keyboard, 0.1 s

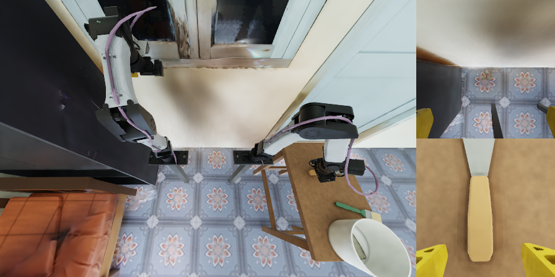R 599 707 168, 48 87 5, 11 0 -99, 61. L -257 400 514, -1 88 47, 100 -1 3, 94. Camera 770, 1 89 45, 100 -1 0

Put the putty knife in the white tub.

-
